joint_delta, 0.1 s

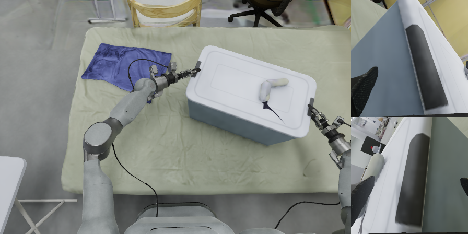R joints -59 16 11 50 117 -32 -44, 547 -649 337, 91 32 -26, -6 -53 -84, 100. L joints -13 -78 73 -37 -137 22 29, 763 -105 338, 44 -86 -26, -34 -43 84, 100. Camera 163 9 1297, 34 0 -94, -1 -100 0

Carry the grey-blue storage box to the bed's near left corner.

R509485456521535521507500 L503491498495496494492500
